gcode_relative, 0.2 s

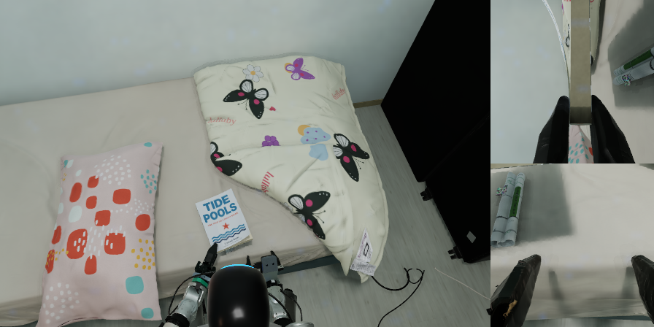R 285 -81 30, 91 21 -36, 18 -98 -12, 77. L 299 72 108, 92 -37 -11, -9 6 -99, 15. Camera -28 -20 1248, 49 -2 -87, -4 -100 0

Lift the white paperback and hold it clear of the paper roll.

T2 G91 G1 X-3.3 Y23.2 Z3.3 A-0.1 B-0.1 C0.1 S0.0
